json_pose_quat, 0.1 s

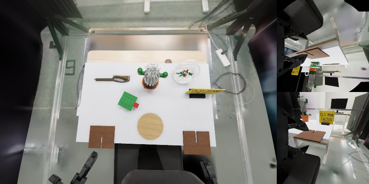R -82 -285 25, 85 12 -51, -49 -18 -85, 59. L -72 304 3, 80 -36 -49, 43 -22 87, 61. Camera 152 43 729, 19 4 -98, 3 -100 -3
{"right": {"position": [-0.082, -0.285, 0.025], "rotation": [0.354, -0.686, 0.535, -0.345], "gripper": 0.059}, "left": {"position": [-0.072, 0.304, 0.003], "rotation": [0.422, 0.730, 0.458, 0.281], "gripper": 0.061}}

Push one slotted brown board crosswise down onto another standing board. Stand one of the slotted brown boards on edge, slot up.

{"right": {"position": [-0.083, -0.289, 0.004], "rotation": [0.377, -0.615, 0.581, -0.376], "gripper": 0.060}, "left": {"position": [-0.077, 0.307, -0.007], "rotation": [0.434, 0.709, 0.472, 0.292], "gripper": 0.060}}
